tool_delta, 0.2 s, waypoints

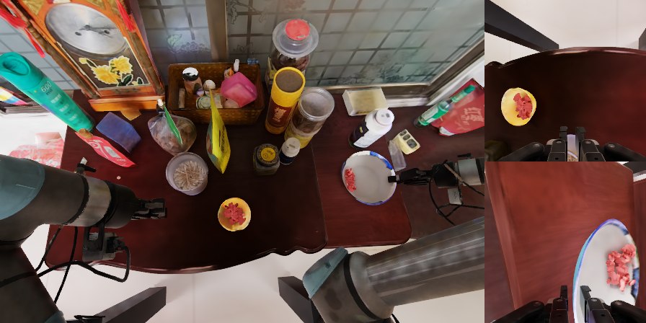R 539 805 214, -68 73 7, -73 -68 7, 17. L -171 562 70, 33 95 2, -94 33 -7, 13. Camera 939, 3 95 32, 100 -3 0

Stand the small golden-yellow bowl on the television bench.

R500500495500500500499 L500500500500500500499
